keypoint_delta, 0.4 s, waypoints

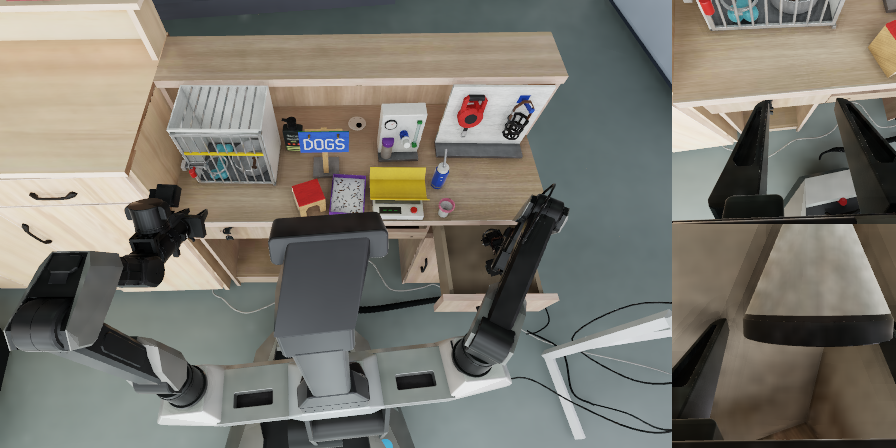R 516 1098 422, 42 85 31, 86 -48 15, 86. L -338 749 421, 9 56 82, 100 -4 -8, 39. Camera 997, -1 89 46, 100 2 0

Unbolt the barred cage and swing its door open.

R477451484497501501504496501 L455542585493511497484509492
